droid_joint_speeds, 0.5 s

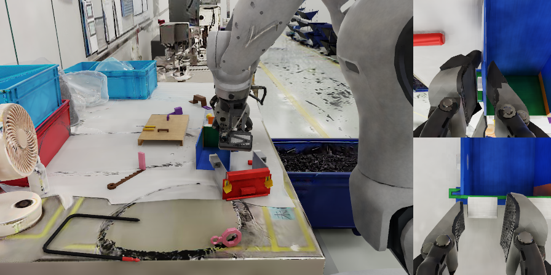R joints 61 -79 -88 -114 4 -26 -25, 377 -116 66, 10 62 -78, 99 -15 1, 34. L joints -50 -89 56 -98 165 30 16, 373 -9 55, -4 -28 -96, 99 -14 0, 3. Camera 447 791 400, -2 -93 -38, -100 2 0

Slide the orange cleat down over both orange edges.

[0.13, 0.06, -0.13, 0.19, -0.27, -0.39, -0.01, 0.72, 0.00, 0.00, 0.00, 0.00, 0.00, 0.00, 0.00, 1.00]
